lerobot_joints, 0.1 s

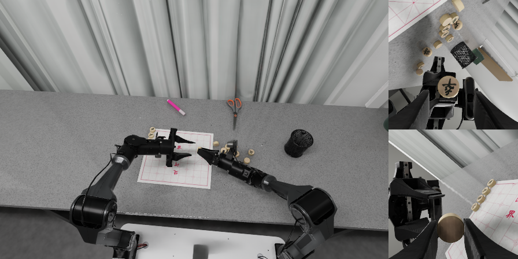R joints 34 99 -45 -39 -58 72, 313 36 130, 40 92 2, 59 -24 -77, 25. L joints -6 85 -57 -76 62 -31, 315 89 146, 23 -89 -40, 77 -9 64, 41. Camera -116 43 905, 56 3 -82, 6 -100 0
{"right_j1.pos": 33.8, "right_j2.pos": 98.8, "right_j3.pos": -44.8, "right_j4.pos": -39.0, "right_j5.pos": -58.2, "right_j6.pos": 71.9, "right_grip.pos": 25, "left_j1.pos": -6.0, "left_j2.pos": 85.2, "left_j3.pos": -57.3, "left_j4.pos": -75.9, "left_j5.pos": 61.9, "left_j6.pos": -31.0, "left_grip.pos": 41}

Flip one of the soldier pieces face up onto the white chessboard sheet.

{"right_j1.pos": 33.9, "right_j2.pos": 99.2, "right_j3.pos": -44.4, "right_j4.pos": -37.6, "right_j5.pos": -60.6, "right_j6.pos": 71.1, "right_grip.pos": 18, "left_j1.pos": -6.1, "left_j2.pos": 86.4, "left_j3.pos": -57.0, "left_j4.pos": -77.8, "left_j5.pos": 64.3, "left_j6.pos": -30.7, "left_grip.pos": 41}
